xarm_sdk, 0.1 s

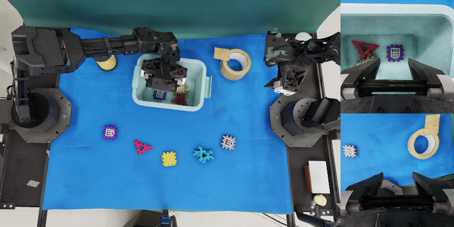R 103 -294 201, 7 25 -97, 98 -17 2, 60. L 105 38 69, -33 12 -93, 15 99 8, 60. Camera -158 20 819, 21 -2 -98, 1 -100 2
right.set_servo_cartesian([103.3, -294.0, 200.7, 178.7, -14.7, 80.3])
right.set_gripper_position(844)
left.set_servo_cartesian([105.4, 37.7, 69.5, 175.3, -20.3, 173.0])
left.set_gripper_position(843)

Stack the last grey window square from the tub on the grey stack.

right.set_servo_cartesian([104.6, -293.5, 190.5, 179.8, -12.5, 79.9])
right.set_gripper_position(850)
left.set_servo_cartesian([103.8, 34.8, 75.5, 176.8, -20.0, 171.6])
left.set_gripper_position(850)
